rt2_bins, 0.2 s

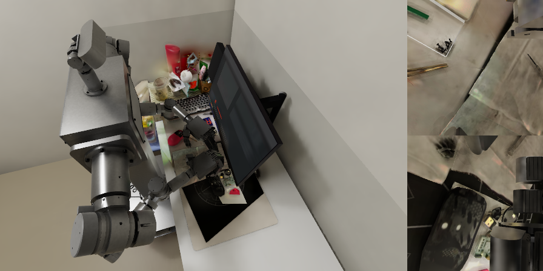R 339 -114 46, 24 8 -97, -96 15 -23, 30, tips -62 -71 134, -65 -107 130, -41 -123 128, -6 -90 64. L 320 18 41, -24 -10 -96, 82 -55 -15, 99, tips -60 61 142, -81 170 130, -62 200 127, -11 105 33. Camera 181 -537 973, 16 55 -82, 96 -28 0

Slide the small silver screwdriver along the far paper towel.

0 128 128 128 128 128 128 191 128 128 128 128 128 128 128 128 128 128 128 128 132 129 127 129 128 115 57 128 128 128 128 128 128 128 128 128 128 128 128
